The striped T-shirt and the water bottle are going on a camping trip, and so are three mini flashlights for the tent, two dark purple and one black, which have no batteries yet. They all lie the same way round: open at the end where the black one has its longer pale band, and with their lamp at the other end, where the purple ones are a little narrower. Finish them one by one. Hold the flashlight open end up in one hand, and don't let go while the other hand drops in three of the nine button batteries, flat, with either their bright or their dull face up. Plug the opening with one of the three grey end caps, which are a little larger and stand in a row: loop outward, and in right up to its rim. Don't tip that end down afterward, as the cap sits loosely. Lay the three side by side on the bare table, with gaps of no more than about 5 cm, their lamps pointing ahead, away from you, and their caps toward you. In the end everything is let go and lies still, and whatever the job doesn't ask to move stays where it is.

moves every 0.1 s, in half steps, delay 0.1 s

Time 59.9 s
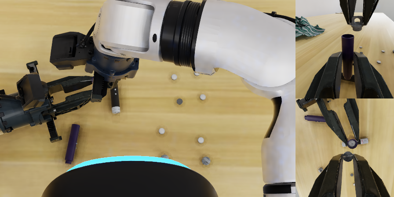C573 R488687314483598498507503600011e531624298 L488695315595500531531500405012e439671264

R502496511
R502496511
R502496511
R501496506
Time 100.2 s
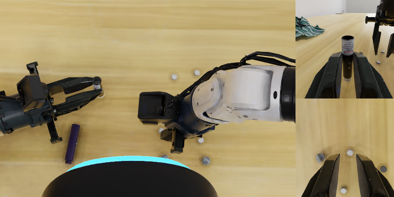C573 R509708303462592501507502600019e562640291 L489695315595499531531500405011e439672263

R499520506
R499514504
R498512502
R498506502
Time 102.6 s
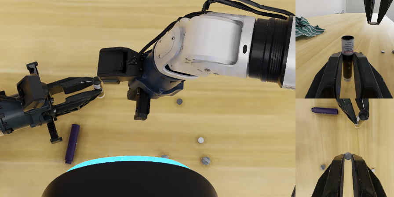C573 R496688310463593499506503600008e550628297 L489695315595499531531500405011e439672263

R473494525
R479494522
R486494520
R486494518
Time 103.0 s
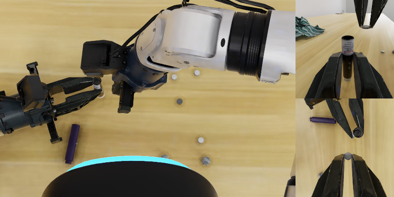C573 R492688312463593499507503600008e546629298 L489695315595499531531500405011e439672263

R484494517
R484494519
R484494517
R489494514
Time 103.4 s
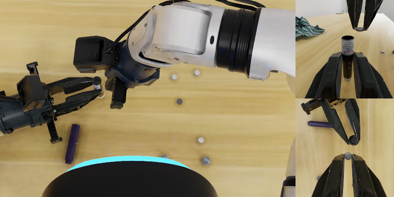C573 R490688314463593499507503600008e544629299 L489695315595499531531500405011e439672263

R494492511
R498492510
R496492507
R496492507
R496492509
R498494508
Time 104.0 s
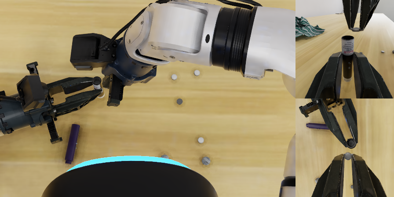C573 R489688314463593500507503600008e543629299 L489695315595499531531500405011e439672263

R499496504
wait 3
R494500501
R487502502
R485504501
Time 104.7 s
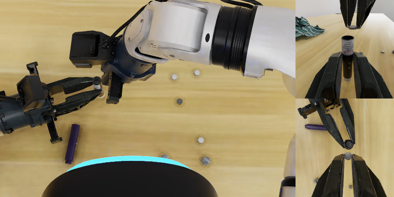C573 R488688315462593501507502600008e542629299 L489695315595499531531500405011e439672263

R485504503
R485504503
R489502502
R495502503
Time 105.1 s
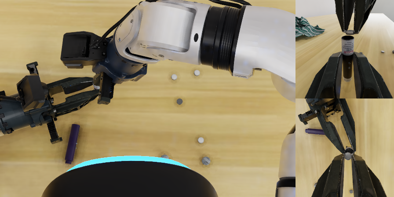C573 R486688315462593500507503600008e540629299 L489695315595499531531500405011e439672263

hold
hold
hold
hold
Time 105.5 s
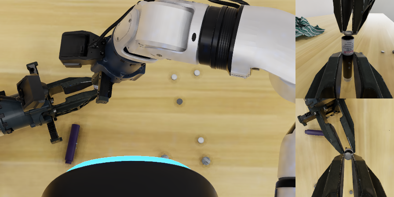C573 R486688315462593501507502600008e540629299 L489695315595499531531500405011e439672263

hold
hold
R500500500500500498504
hold
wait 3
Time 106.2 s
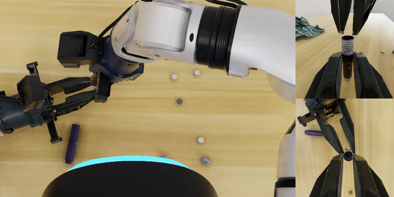C573 R485688315463593501507502600010e539629299 L489695315595499531531500405011e439672263

hold
R521500498
R542498496
R560516494500500500509
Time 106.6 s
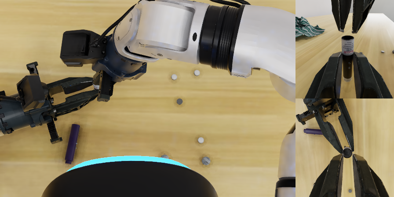C573 R489688316463593502509501600010e543629299 L489695315595499531531500405011e439672263

R562536488498496502509
R555542491500496502505
R556544495
R556546495
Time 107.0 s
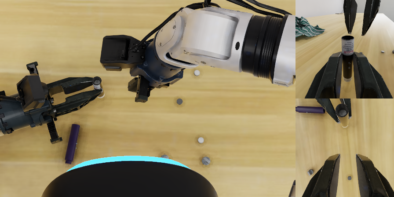C573 R500694315462593502509502600019e552631296 L489695315595499531531500405011e439672263

R556546497
R539532498
R531528496
R530526494
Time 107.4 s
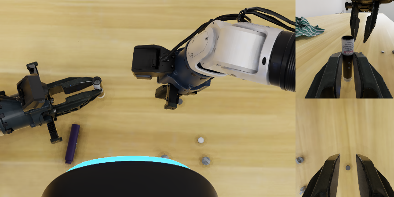C573 R508700316462592502509501600019e558634294 L489695315595499531531500405011e439672263

R530526494
R524520495
R519518496
R517514495
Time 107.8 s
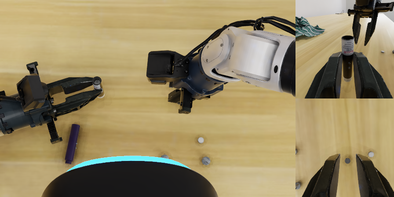C573 R512703315462592502508501600019e561636292 L489695315595499531531500405011e439672263

R515514497
R515514497
R515514495
R515512495
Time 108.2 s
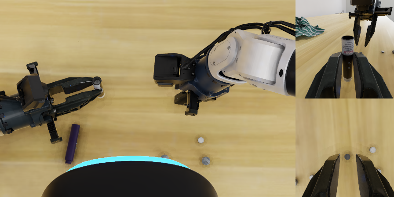C573 R514705315462592502508501600019e562636292 L489695315595499531531500405011e439672263

R509510496
R505506495
R505504497
R503504495
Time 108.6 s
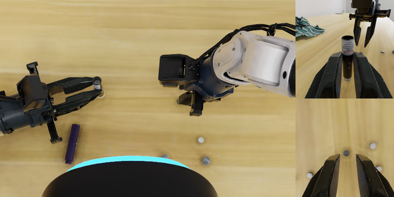C573 R515706315462592502508501600019e563637291 L489695315595499531531500405011e439672263

R503504495
R503504495
R501504496
hold
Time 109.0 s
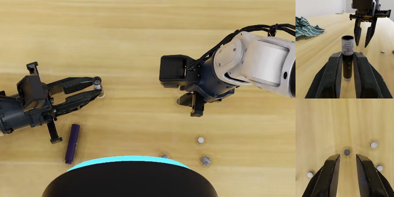C573 R516706315462592502508501600019e563637291 L489695315595499531531500405011e439672263

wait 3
R498512498
R496524499
R498524502
R499518504
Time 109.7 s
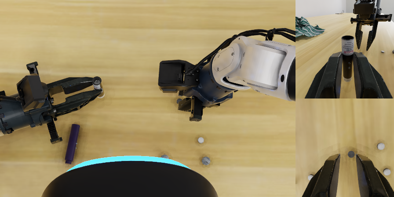C573 R515709314462592500507503600019e562639291 L489695315595499531531500405011e439672263

R499512504
R498512502
R500506502
hold
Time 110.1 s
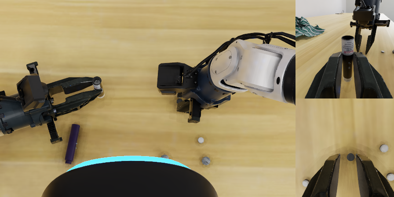C573 R515711314461592501507502600019e561640291 L489695315595499531531500405011e439672263

R500502500500500498487
R500502500500500498487
R502502500500500498494
hold
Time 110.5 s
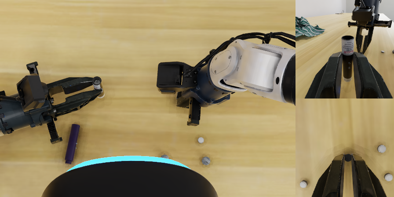C573 R515711315462592502508501600008e561640291 L489695315595499531531500405011e439672263

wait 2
R498484498
R496466499
R486430497
R480406500
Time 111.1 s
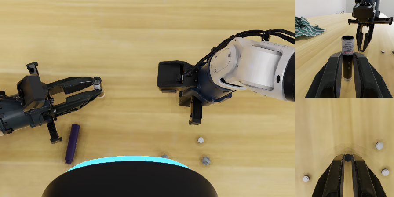C573 R516707315464593502507500600008e561636292 L489695315595499531531500405011e439672263

R465392499
R456392495
R438422494
R425454495
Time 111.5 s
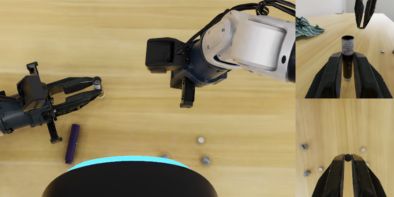C573 R509689316464593503507500600008e559628293 L489695315595499531531500405011e439672263

R425476497
R452480507501504504500
R462486509501504504500
R462490509
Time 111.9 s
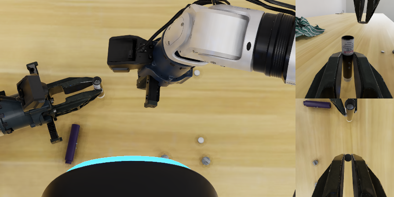C573 R500688314465594500506502600008e551627296 L489695315595499531531500405011e439672263

R458492508
R464490507
R468490508
R474490507
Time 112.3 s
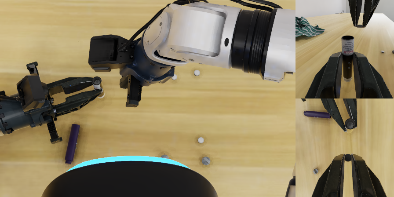C573 R494688314465594500506502600008e547628298 L489695315595499531531500405011e439672263

R478490508
R478490506
R476490505
R476490505
